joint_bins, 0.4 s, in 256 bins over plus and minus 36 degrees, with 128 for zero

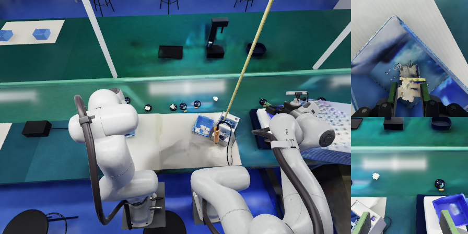R joints 3 -57 -57 -152 -1 154 -53, 352 -547 390, 84 1 -55, 1 -100 0, 86. L joints 6 13 7 -139 3 148 -136, 462 317 56, -7 4 -100, 52 85 0, 30. Camera -178 6 1176, 52 -3 -85, -6 -100 0

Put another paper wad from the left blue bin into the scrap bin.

128 128 128 128 128 128 128 255 126 109 126 124 145 115 162 0
